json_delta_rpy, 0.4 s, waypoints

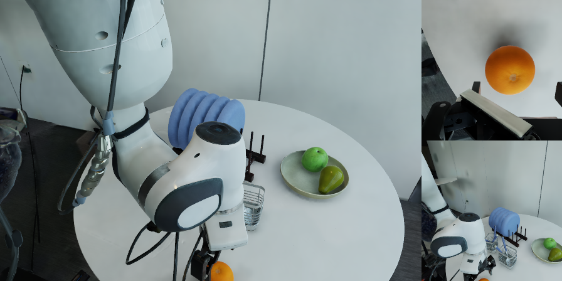R 363 -109 97, 0 0 -100, 98 -19 0, 88. Camera 10 -251 710, 73 33 -60, 41 -91 0

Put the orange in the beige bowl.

{"arm": {"position": {"x": -0.1, "y": 0.8, "z": -66.1}, "rotation": {"roll": 0.0, "pitch": 0.0, "yaw": 0.1}}}
